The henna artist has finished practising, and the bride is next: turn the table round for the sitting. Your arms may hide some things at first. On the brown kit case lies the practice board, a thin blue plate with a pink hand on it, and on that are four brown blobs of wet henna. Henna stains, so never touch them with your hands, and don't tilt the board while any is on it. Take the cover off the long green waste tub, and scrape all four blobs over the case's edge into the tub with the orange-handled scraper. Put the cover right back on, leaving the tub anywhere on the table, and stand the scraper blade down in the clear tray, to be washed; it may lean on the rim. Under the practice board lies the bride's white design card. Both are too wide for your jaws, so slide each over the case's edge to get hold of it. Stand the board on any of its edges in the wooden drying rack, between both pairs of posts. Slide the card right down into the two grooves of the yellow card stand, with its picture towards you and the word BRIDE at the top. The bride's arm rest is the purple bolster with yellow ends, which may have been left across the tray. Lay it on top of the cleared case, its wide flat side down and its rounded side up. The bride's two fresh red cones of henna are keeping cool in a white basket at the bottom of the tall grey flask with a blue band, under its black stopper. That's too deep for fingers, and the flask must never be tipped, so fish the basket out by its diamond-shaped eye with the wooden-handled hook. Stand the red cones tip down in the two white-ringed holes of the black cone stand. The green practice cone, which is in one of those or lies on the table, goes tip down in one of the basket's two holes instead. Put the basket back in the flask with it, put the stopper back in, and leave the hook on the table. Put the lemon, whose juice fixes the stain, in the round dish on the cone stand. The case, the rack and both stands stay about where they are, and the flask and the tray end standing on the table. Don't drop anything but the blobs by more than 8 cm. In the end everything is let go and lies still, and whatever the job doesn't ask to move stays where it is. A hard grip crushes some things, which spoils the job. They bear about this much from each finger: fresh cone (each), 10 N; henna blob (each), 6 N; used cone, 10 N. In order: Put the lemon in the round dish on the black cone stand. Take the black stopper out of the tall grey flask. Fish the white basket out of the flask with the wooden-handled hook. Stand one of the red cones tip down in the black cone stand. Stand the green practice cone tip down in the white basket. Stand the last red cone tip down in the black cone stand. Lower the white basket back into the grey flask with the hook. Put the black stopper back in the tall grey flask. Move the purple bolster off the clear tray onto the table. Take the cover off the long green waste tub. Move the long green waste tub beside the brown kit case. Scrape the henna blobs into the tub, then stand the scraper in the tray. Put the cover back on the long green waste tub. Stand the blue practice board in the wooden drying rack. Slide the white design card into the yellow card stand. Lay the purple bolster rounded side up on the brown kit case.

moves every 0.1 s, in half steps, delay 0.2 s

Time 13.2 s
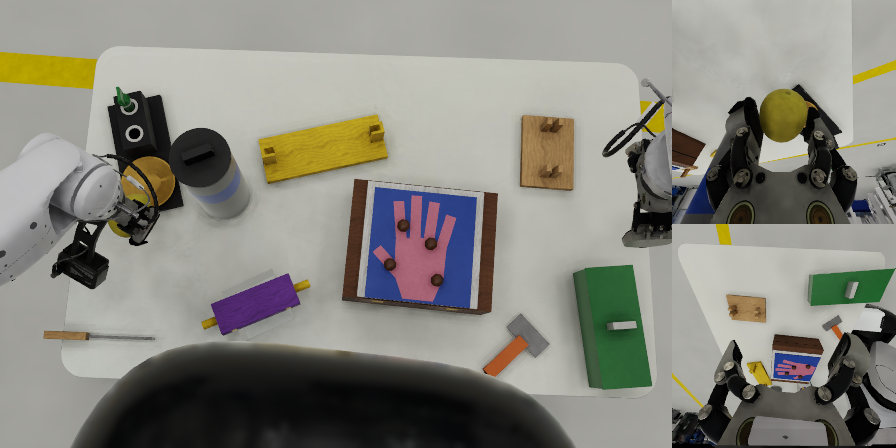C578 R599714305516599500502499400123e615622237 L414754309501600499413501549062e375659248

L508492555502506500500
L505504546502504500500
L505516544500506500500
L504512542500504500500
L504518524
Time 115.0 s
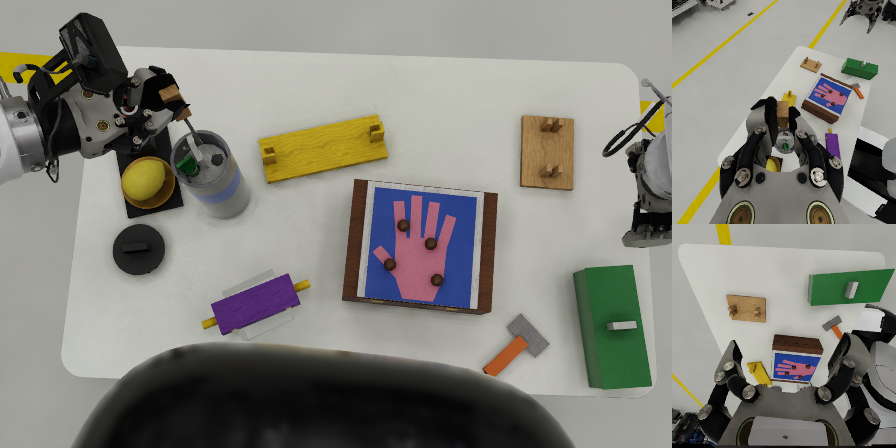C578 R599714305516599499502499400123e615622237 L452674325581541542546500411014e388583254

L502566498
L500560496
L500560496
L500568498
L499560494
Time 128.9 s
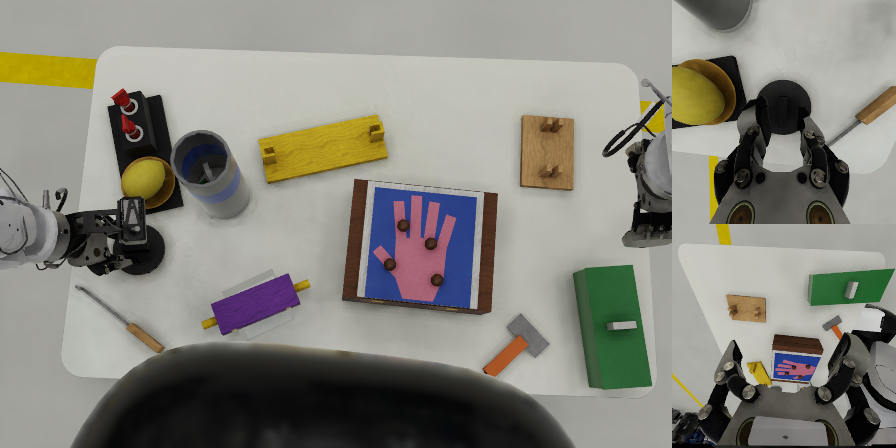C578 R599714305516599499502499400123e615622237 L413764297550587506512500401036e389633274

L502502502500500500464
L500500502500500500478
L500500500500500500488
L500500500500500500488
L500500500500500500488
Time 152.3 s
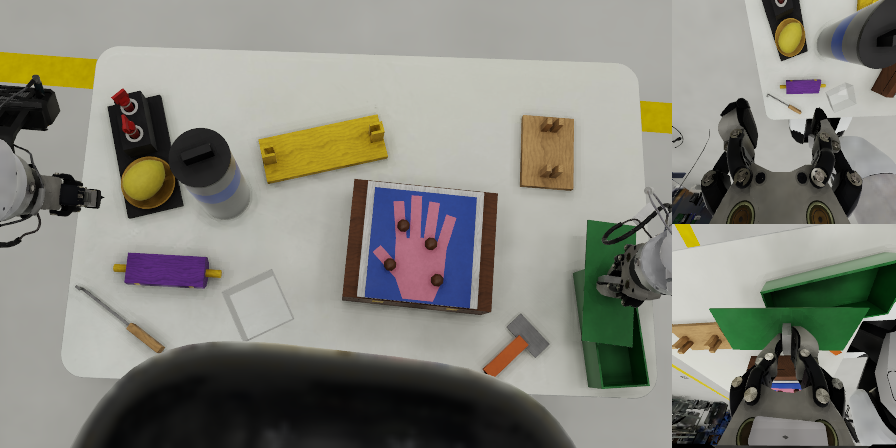C578 R602748285500600498483498401012e618632229 L408702304501598518600501494078e391576249

R495492551502512498490
R493492563502520498490
R491488571504518498490
R493490567502522498490
R495490569500530498490
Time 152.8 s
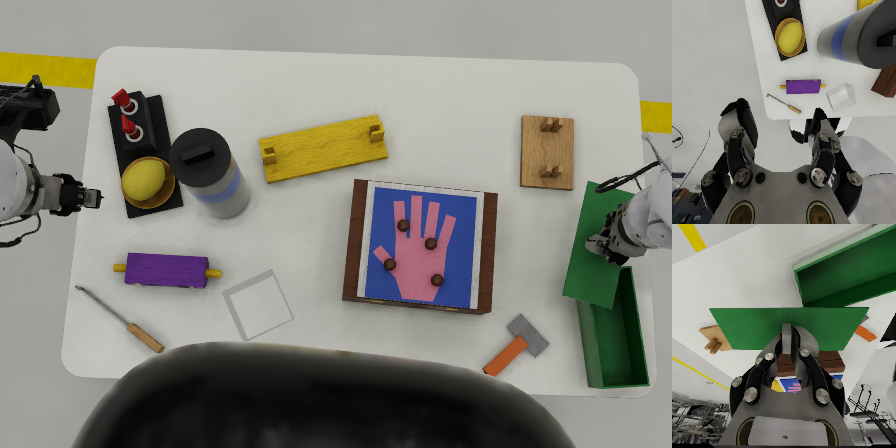C578 R599746299500600498469498405012e613632241 L408702304501598518600501494078e391576249

R499490564502534498490
R502490554504536498490e484522522
R506494540502536500490e491528509
R504498534502536502490
R510522517502532500490
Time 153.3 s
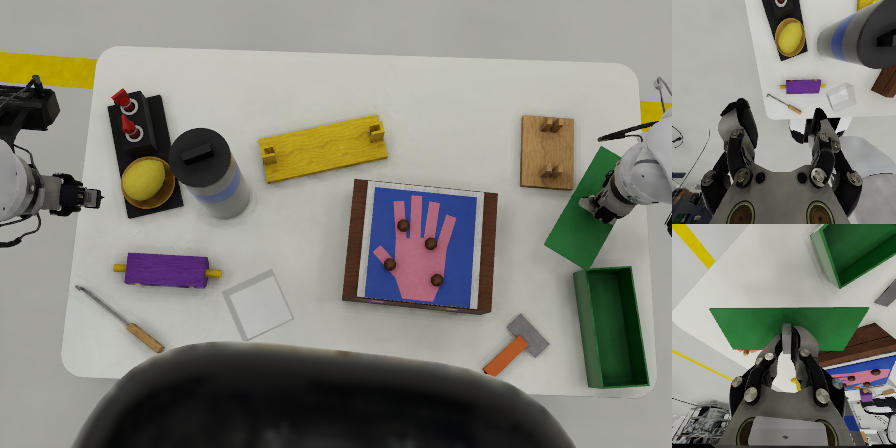C578 R598745312500600498441498419012e607636249 L408702304501598518600501494078e391576249

R514542501500530498490
R516558482500524500490e501554486
R514558478500516500490e504558477
R512552477500516502490
R512538483500512500490
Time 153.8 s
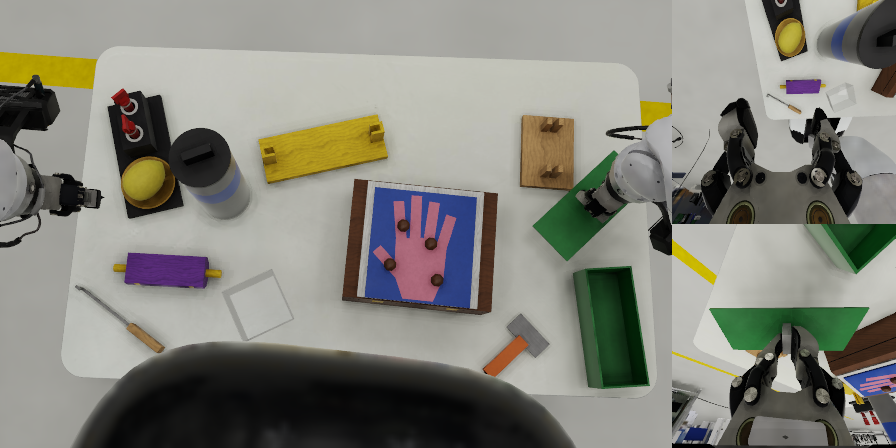C578 R600755311500600498424499435012e605644249 L408702304501598518600501494078e391576249

R509530493500506500490
R506526499e495536490
R502522502500502500490e495536488
R500518500
R504514502
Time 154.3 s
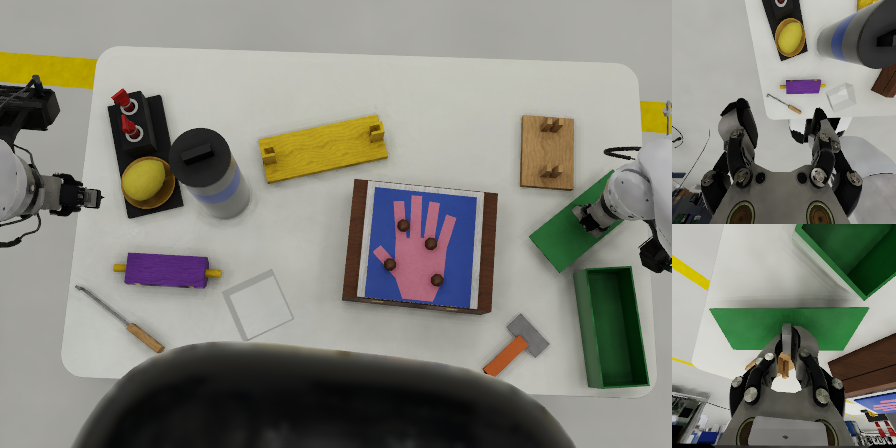C578 R601764309500600498420498440012e604652247 L408702304501598518600501494078e391576249

R504512504
R504508504e499518490
R504508502e499520490
R500510502
R504508502
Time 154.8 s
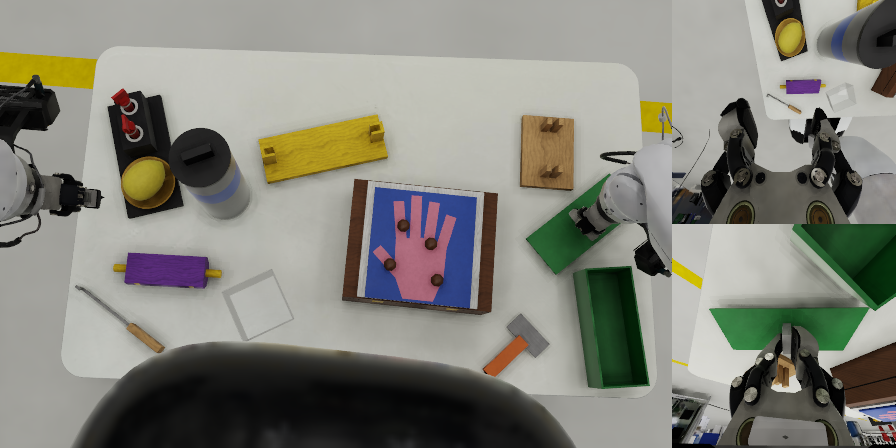C578 R601767308500600498420498440012e603656246 L408702304501598518600501494078e391576249

R503502506502502500518
R505498506502502500518
R504498504502500500514
R504498504
R504498502
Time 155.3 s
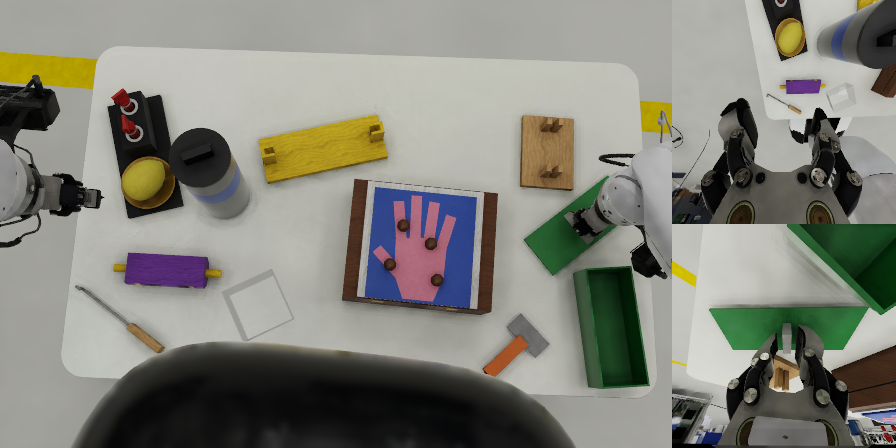C578 R601769309499600498420498440028e603658246 L408702304501598518600501494078e391576249

R504498502
R502498502
hold
hold
hold
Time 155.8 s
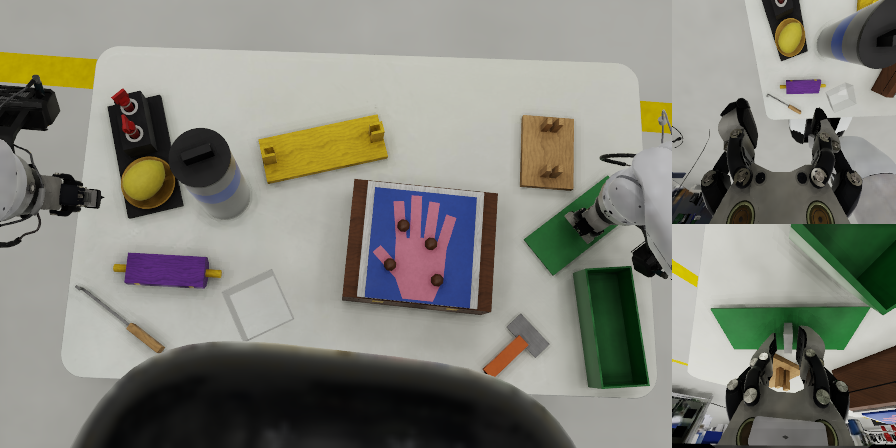C578 R602769309500600499420499440028e605657244 L408702304501598518600501494078e391576249

hold
R500456496500502500500
R499412490500504500500
R501420472502514500500
R499450448502522500500e545482431
R497466430498522500500e539490428
R494474428498524502500
R494482426500524502500
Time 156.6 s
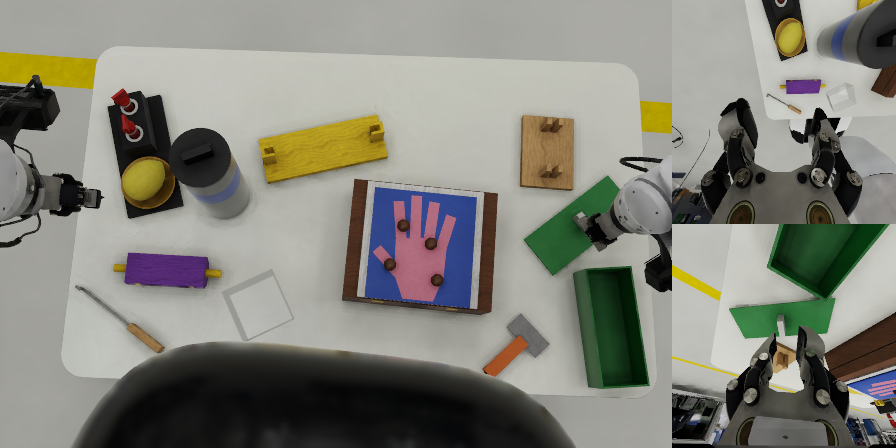C578 R601753299500600499412500452028e613650233 L408702304501598518600500494078e391576249

R496484422498524500500
R497492452498514500500
R497500452498514500500
R495506436500522500500e511494451
R496508424498522500500e512490444
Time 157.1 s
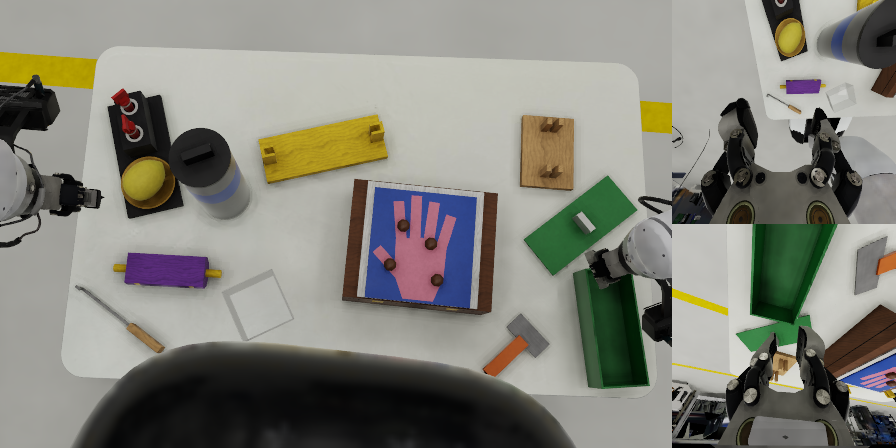C578 R600749286500600499405500469028e619646220 L408702304501598518600500494078e391576249

R497506448498514500500
R496508460498512502500
R496510462498512502500
R500510458498510500500
R498510464498510500500
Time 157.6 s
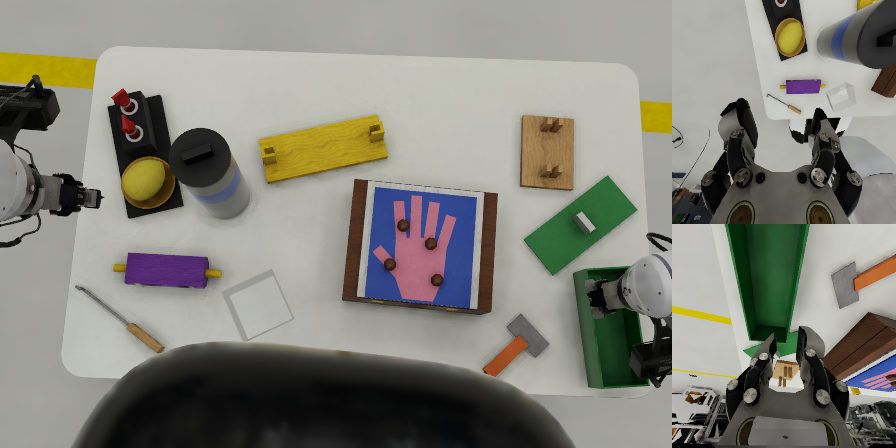C578 R599751273499600499401499483028e621643212 L408702304501598518600500494078e391576249

R497508470498508500500
R498508476498506500500
R498508476
R498508478498506500500
R498506478498506500500
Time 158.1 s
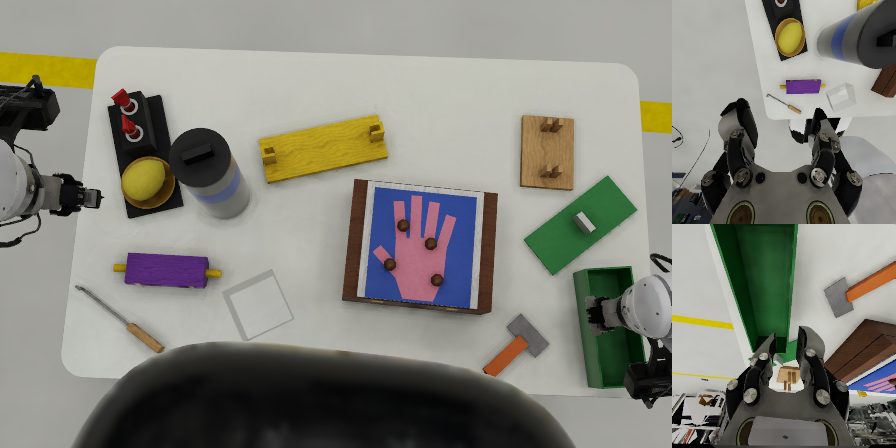C578 R599752268499600500401499489028e621641209 L408702304501598518600500494078e391576249

R498506478498504500500
R498506482
R499504488
R499502494
R499502494
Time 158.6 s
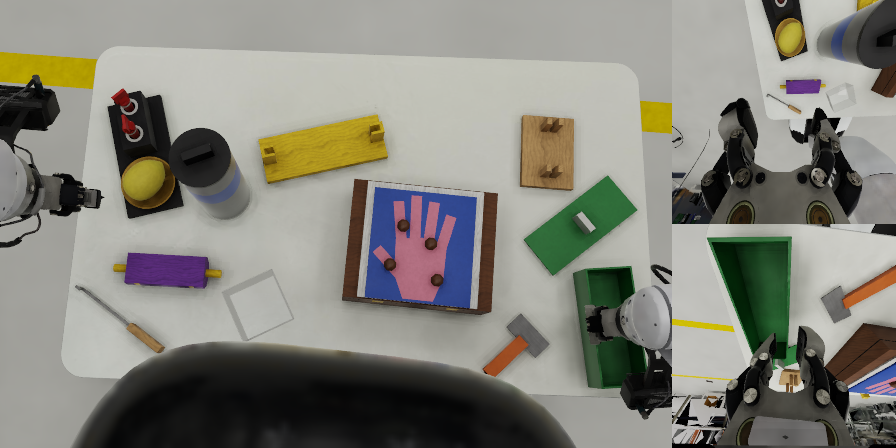C578 R599753265499600500400499492028e621641208 L408702304501598518600500494078e391576249

R499502494
R499502494
R500502496
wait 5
R498518500
R498530500500502500500
R498532498
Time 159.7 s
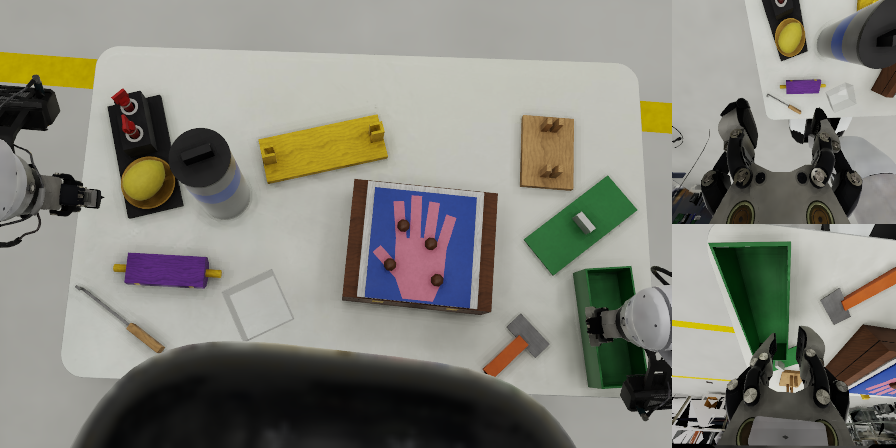C578 R599754264499600499400499493028e621641208 L408702304501598518600500494078e391576249

R498526500
R498520500
R498512500
R498510500
R498512502
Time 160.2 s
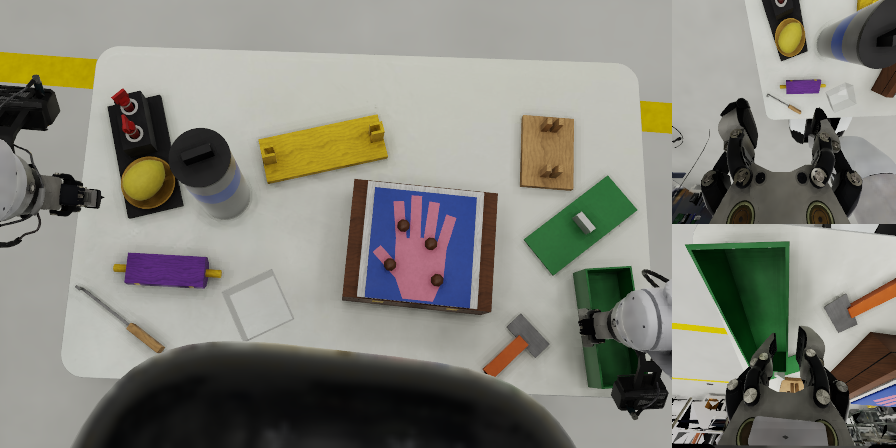C578 R599760264499600499400499494028e621644210 L408702304501598518600500494078e391576249

R498516502
R500516502e496520496
R498510502e497518494
R498504502500502500472
R498500502500500500472
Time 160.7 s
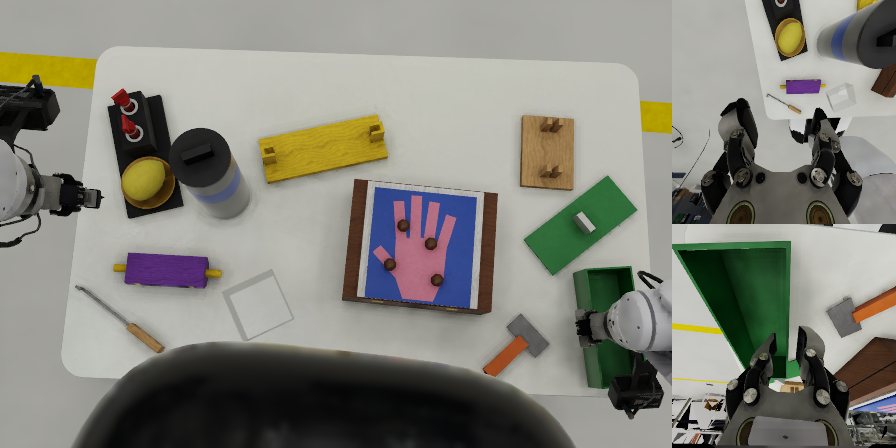C578 R599763264499600499400499494028e620647210 L408702304501598518600500494078e391576249

R500500504502500500484
R500500504
R500498504
R500498504
R500500504
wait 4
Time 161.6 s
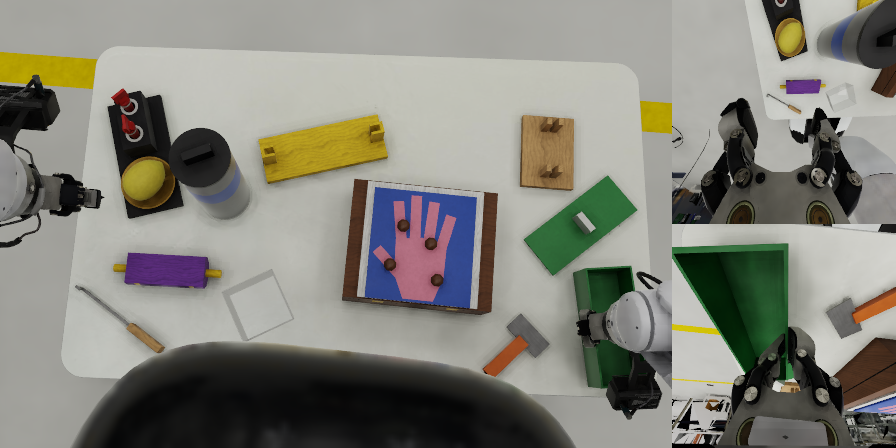C578 R599764264499600499400499494003e620646209 L408702304501598518600500494078e391576249

R482476486500490500498
R465454472500482500498
R451462457498478500498
R449480451498474500498
R446492447496476500498
R446494447496476500498
R444492448498474500498
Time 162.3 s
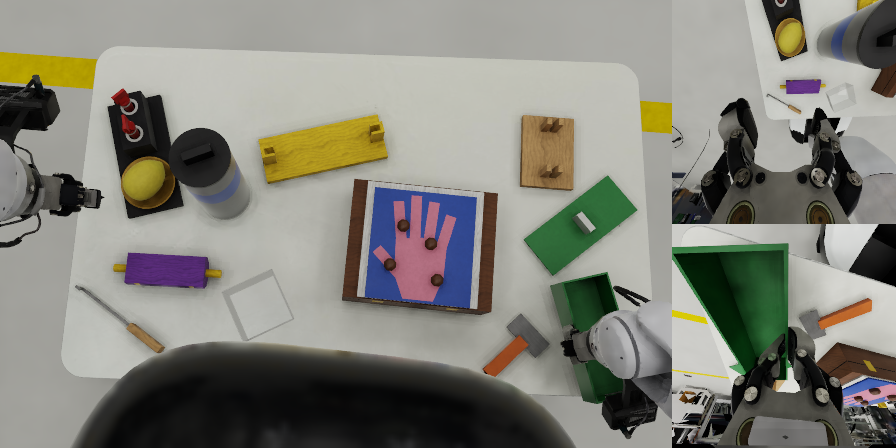C578 R587757255500600500403500474003e621642206 L408702304501598518600500494078e391576249

R448492447498476502498
R448492445496476502498
R446492445496476500498
R446492447496478500498
R444492448498476500498
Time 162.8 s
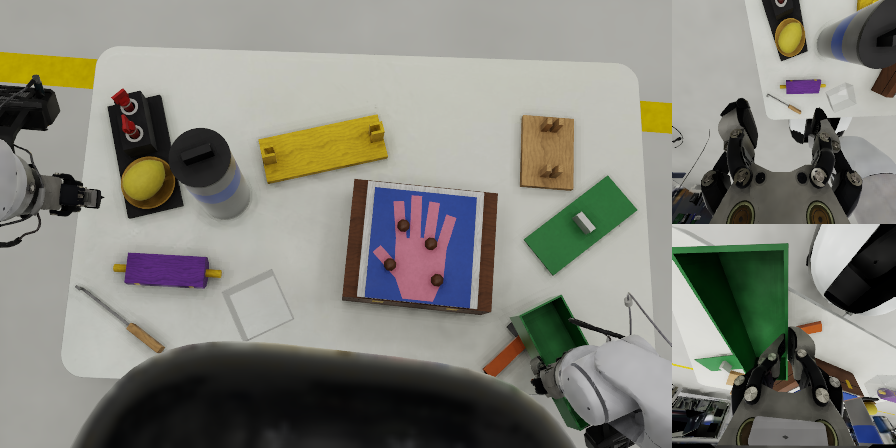C578 R575755244500600500412500453003e621642205 L408702304501598518600500494078e391576249

R442492448498474500498
R442492448496476502498
R439492454496474502498
R435494457496470500498
R444496466496478502498
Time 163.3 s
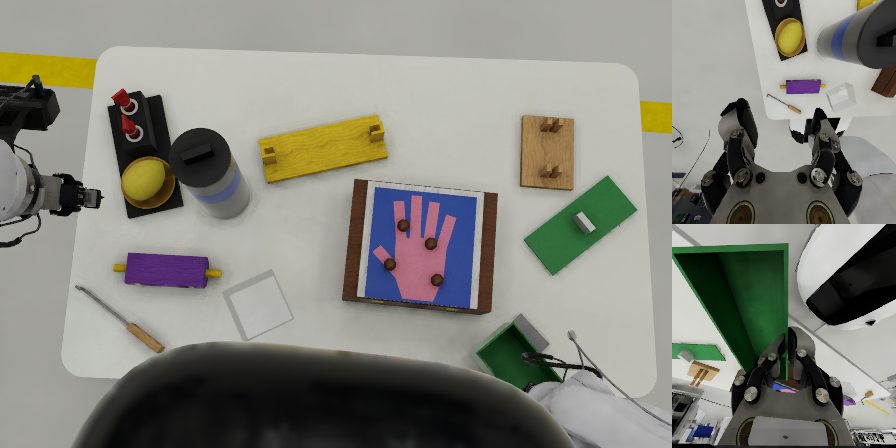C578 R562753234501600500425501434003e620647206 L408702304501598518600500494078e391576249

R441498476496476502498e485548506
R434500485498468500498e477564512
R443498490498480504498
R446500504498478502498
R443506512498470498498
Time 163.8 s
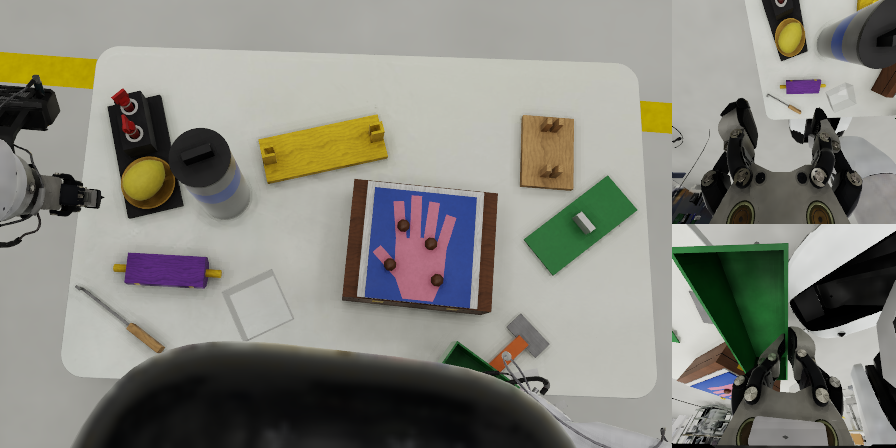C578 R547753229500600499442499419003e616659210 L408702304501598518600500494078e391576249

R447504516500478502498
R452506525500480502498
R451510535500474500498
R450508539502476502498
R452510541500476500498
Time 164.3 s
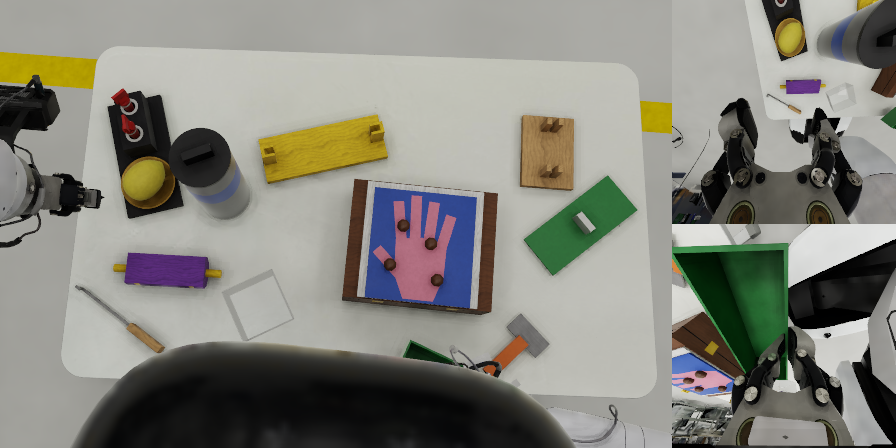C578 R535755234501600499462499407003e608670217 L408702304501598518600500494078e391576249

R450512545498474498498
R449510548500476500498
R456510545502480500498e460512560
R466510540502484500498e466502558
R474508537502484500498
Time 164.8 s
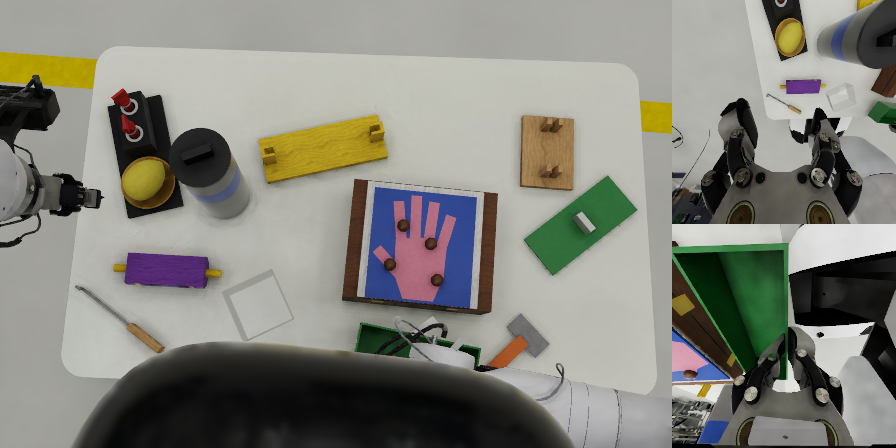C578 R523758245500600498482498402003e599678228 L408702304501598518600500494078e391576249

R481508526500488498498
R490510521
R500510516e493488527
R504508516e497484528
R506506517
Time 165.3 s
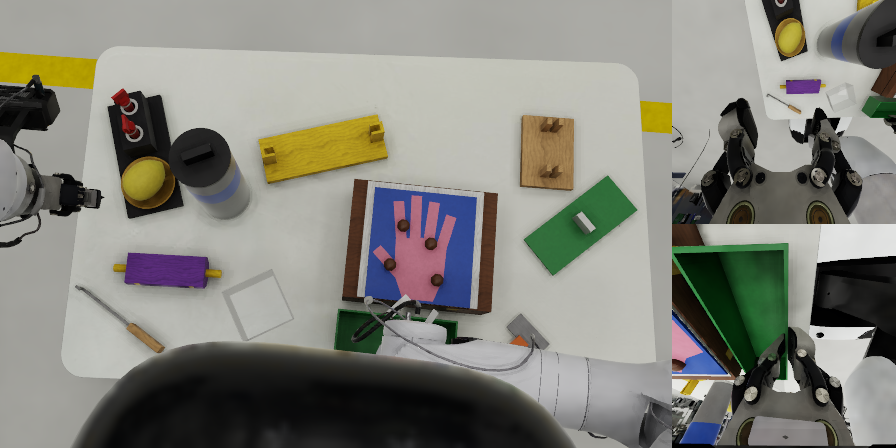C578 R518760251500600498489498401003e593679236 L408702304501598518600500494078e391576249

R503508514
R503510510
R503510508
R502508504e498486520
R502502502500500500526e498486520
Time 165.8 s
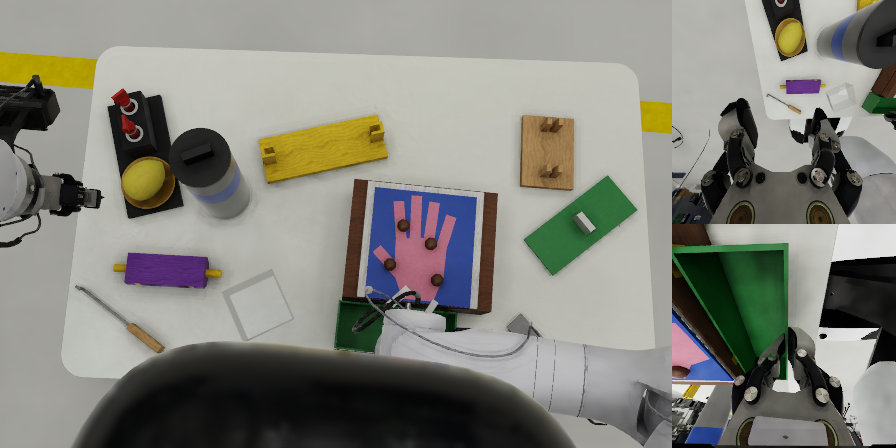C578 R519763254501600499490499401003e593677240 L408702304501598518600500494078e391576249

R504498504502498498526
R502500500500500498518
hold
hold
hold
